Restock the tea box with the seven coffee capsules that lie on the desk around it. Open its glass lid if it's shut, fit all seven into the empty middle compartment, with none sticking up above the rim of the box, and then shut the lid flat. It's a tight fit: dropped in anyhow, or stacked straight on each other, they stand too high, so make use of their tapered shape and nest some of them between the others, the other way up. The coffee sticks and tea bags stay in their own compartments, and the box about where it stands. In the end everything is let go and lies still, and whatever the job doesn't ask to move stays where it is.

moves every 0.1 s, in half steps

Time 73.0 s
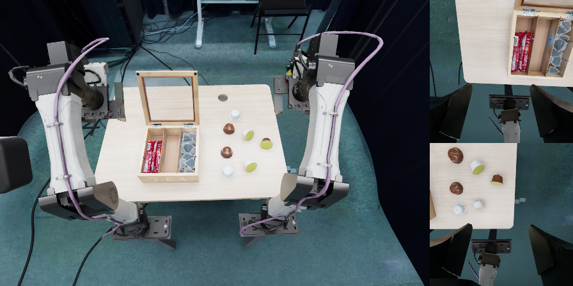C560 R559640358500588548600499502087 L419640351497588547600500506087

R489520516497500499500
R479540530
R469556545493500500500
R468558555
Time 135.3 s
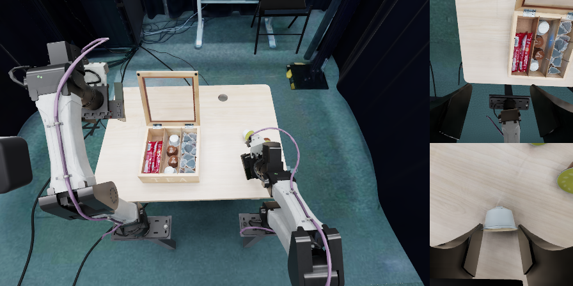C560 R536710342473571565592500539053 L419640351497588547600500506087

R498458497497498499494
R488448507484496493494
R476442522473494486504
R464460532460492481500
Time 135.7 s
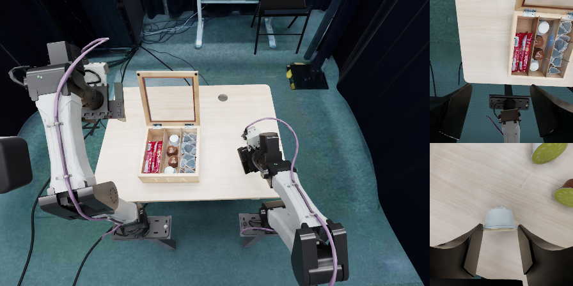C560 R532702346470575559589501545053 L419640351497588547600500506087

R468490527448498474500
R473504521447502472500
R473502521450504470500
R474502523450504470500
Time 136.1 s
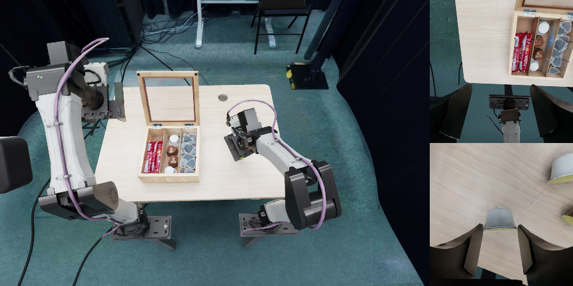C560 R523703354477590536587502550053 L419640351497588547600500506087

R477506519449502468500
R480514513447502465500
R483518506446500463500
R499526487458502470500
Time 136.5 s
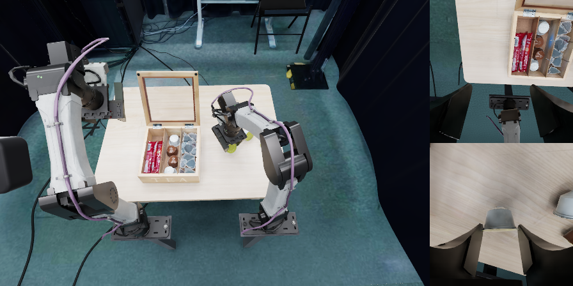C560 R515706363487598517585503552053 L419640351497588547600500506087

R515528472472504478500
R529518460479506482500
R526512470486506485500
R524512471487506487500
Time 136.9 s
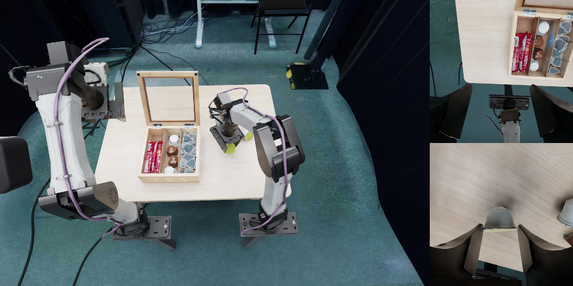C560 R515709362490599512585502552053 L419640351497588547600500506087

R524512471487506487500
R524510471487506487522
R522508475487506487522
R522508475487504487516
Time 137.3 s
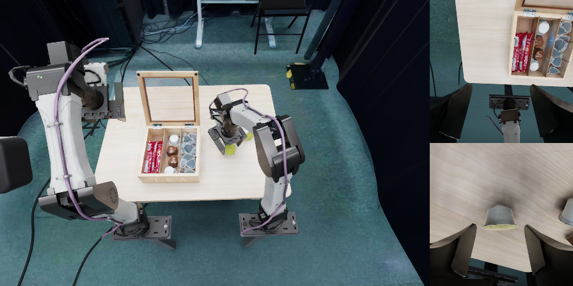C560 R515709361491599511586502552074 L419640351497588547600500506087

R522508475488504489500
R518506477489504490500
R516502480490504492500
R509484485494502494500
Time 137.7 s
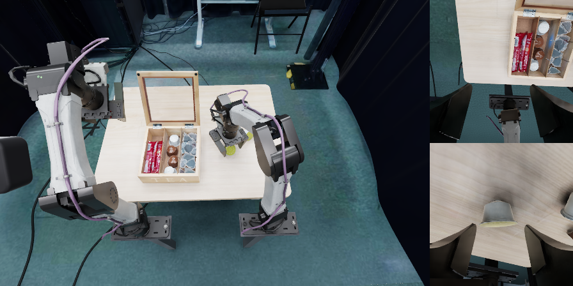C560 R517710359495600507587501550074 L419640351497588547600500507087

R506466491
R502448499
R495432508
R493440511521500511500
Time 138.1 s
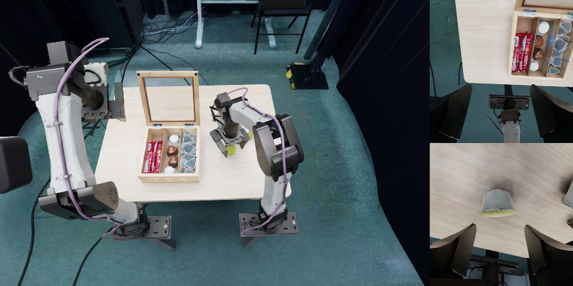C560 R518706357498600504587500550074 L419640351497588547600500507087

R493452511536500520500
R495460510549498529500
R487466525559498534500
R477468543565498540500
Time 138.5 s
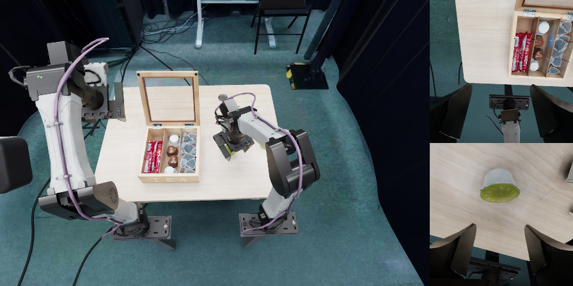C560 R521704352492598517587499550074 L419640351497588547600500507087

R474468552568498540500
R471464559570498544500
R467458561573496544500
R465452562574496546500
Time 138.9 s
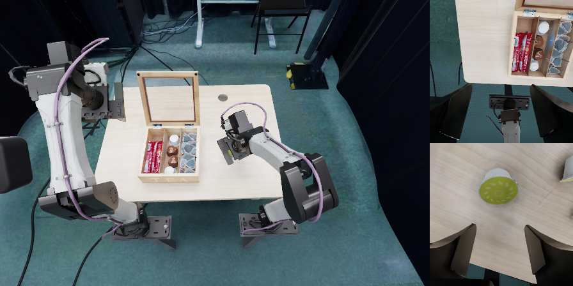C560 R521706351480590538588499548074 L419640351497588547600500507087

R467446563575494545500
R467440563575494545500
R467436563578494546500
R465432562566492537500
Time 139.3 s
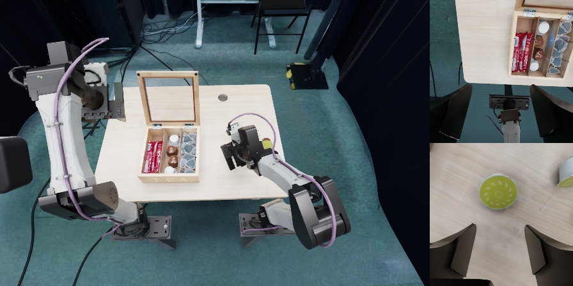C560 R521709351469576557588500547074 L419640351497588547600500507087

R465426562553492528500
R465422562543492523500
R472430550535494518500
R477438543529494517500
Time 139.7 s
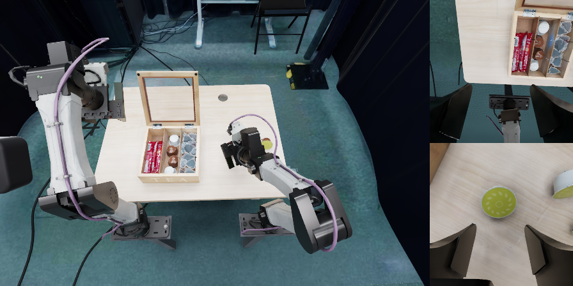C560 R520706354465569563588500548074 L419640351497588547600500507087

R479442539528494515500
R482446535525496513500
R485458528520496509500
R489472521513498506500
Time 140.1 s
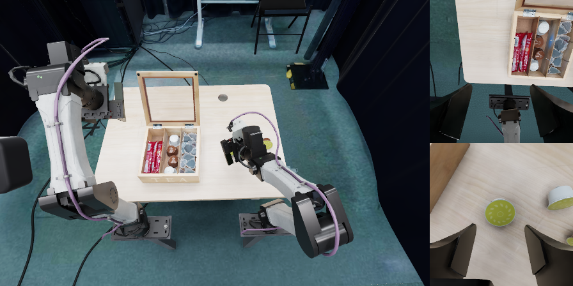C560 R518701357460562568587501550074 L419640351497588547600500507087

R493482516509498504500
R497486511506500501500
R500492507
R500496504
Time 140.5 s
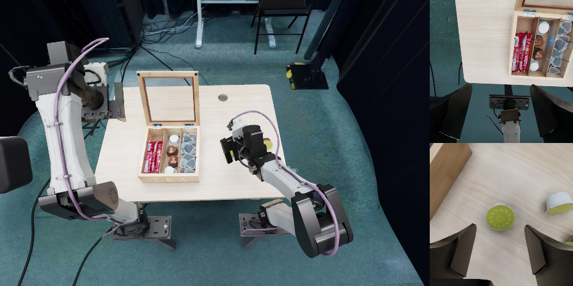C560 R517700359459559569586501550074 L419640351497588547600500507087

R500496504
R501496502
hold
hold
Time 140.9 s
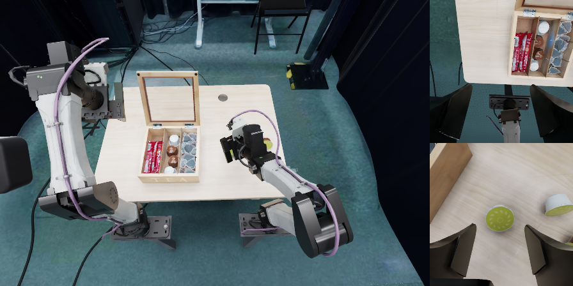C560 R517699359459559570586501550074 L419640351497588547600500507087

hold
R496504505500492500500
R492506510500484500500
R486508516499476498500
R480512517499470498500
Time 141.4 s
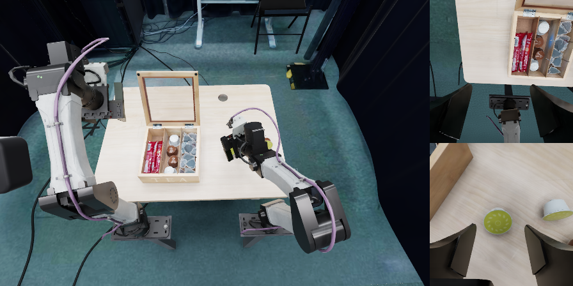C560 R516699361456559568584500555074 L419640351497588547600500507087

R480526510500474500500
R487540501500482500500
R490552495498488501500
R494564490498492501500
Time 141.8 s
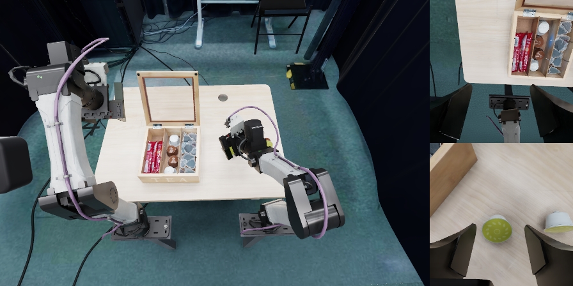C560 R515702364451558565579499561074 L419640351497588547600500507087

R498562485496494500500
R499552487
R498534489
R499528487
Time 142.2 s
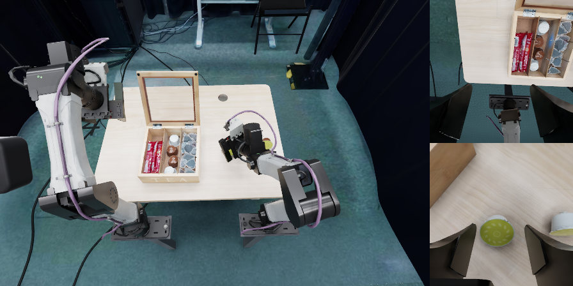C560 R514706364450557565579499561074 L419640351497588547600500507087

R501528483496498500494
R502530480493498500494
R501532478490498499487
R502532477490498499487
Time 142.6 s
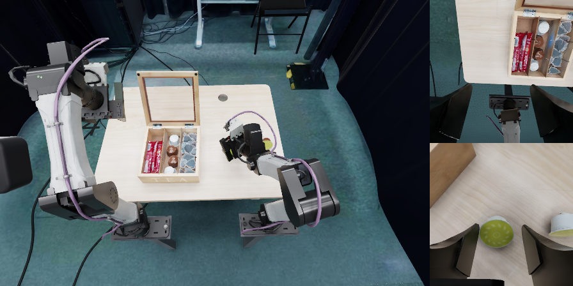C560 R514707364450557565579499561062 L419640351497588547600500507087

R502526480490498499487
R500516486494498499487
R500506496498498501487
R500504496498498501487
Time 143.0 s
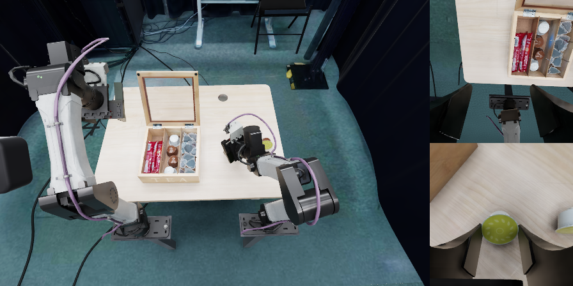C560 R514709362449558564578500562052 L419640351497588547600500507087

R501480497497500499494
R501456497499500498494
R485436498494490494494
R467418504492480491504
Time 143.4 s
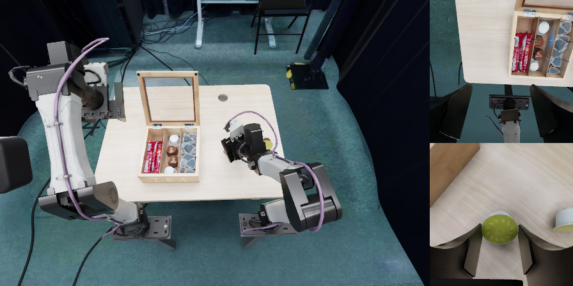C560 R514704363449559562578500563053 L419640351497588547600500507087

R448422507488470489500
R434438492483464485500
R429460481478464480500
R429476476475464478500
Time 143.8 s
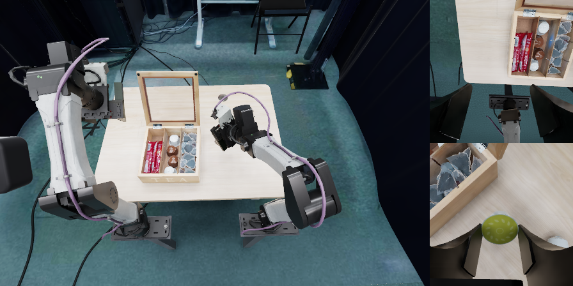C560 R503692366443563552566498575053 L419640351497588547600500507087

R430480478476464477500
R429478481479466478500
R427476482481466477500
R429476481481466477500
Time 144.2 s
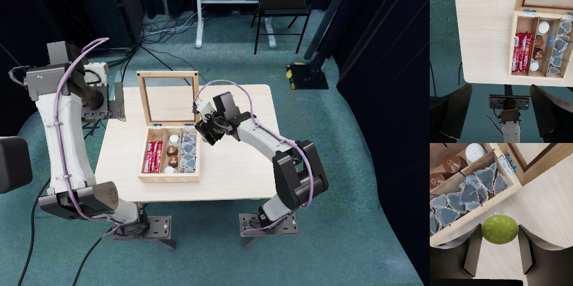C560 R489688367441572536551499586053 L419640351497588547600500507087

R429480481482466476500
R432482481484466475500
R432486479486464474500
R434488478485464472500
